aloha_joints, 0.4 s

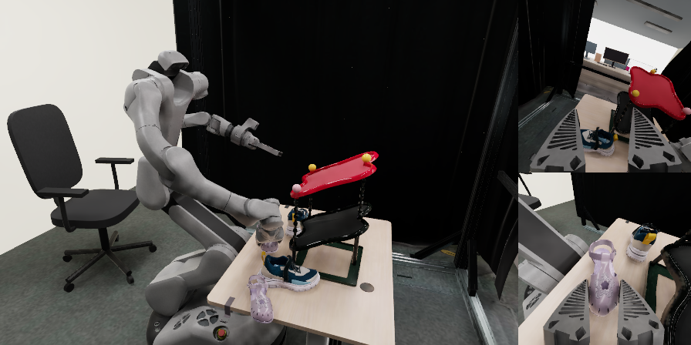R joints -25 -37 -75 -60 11 24 64, 418 -35 60, -22 63 -74, 89 44 11, 71. L joints 140 -18 -10 -168 -17 31 -11, 359 269 346, 94 2 -35, 14 -94 31, 119. Camera 780 -1136 786, -32 88 -34, 94 34 0
[2.445, -0.319, -0.177, -2.924, -0.304, 0.544, -0.191, 0.99, -0.436, -0.652, -1.303, -1.043, 0.188, 0.415, 1.113, 0.59]

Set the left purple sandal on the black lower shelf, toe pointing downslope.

[2.445, -0.319, -0.177, -2.924, -0.304, 0.544, -0.191, 0.99, -0.562, -0.846, -1.244, -1.338, 0.260, 0.257, 0.893, 0.54]
